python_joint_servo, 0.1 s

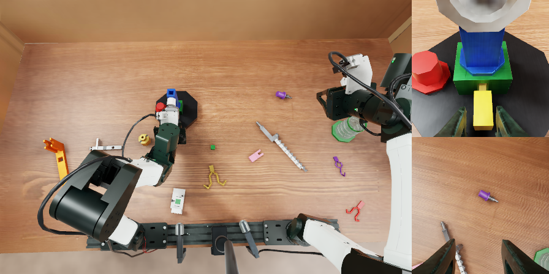R joints -14 76 78 -55 -19 -23, 342 -286 276, 64 16 -75, 24 -97 -1, 37. L joints -26 102 25 44 -18 -12, 374 137 49, 86 -4 -51, -5 -100 1, 25. Camera 61 25 785, 32 0 -95, -2 -100 -1
right.servo_j([-0.247, 1.330, 1.358, -0.954, -0.330, -0.395])
right.gripper.move(0.037)
left.servo_j([-0.449, 1.782, 0.442, 0.772, -0.321, -0.205])
left.gripper.move(0.025)

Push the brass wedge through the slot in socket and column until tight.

left.servo_j([-0.486, 1.632, 0.359, 0.711, -0.351, -0.226])
left.gripper.move(0.024)
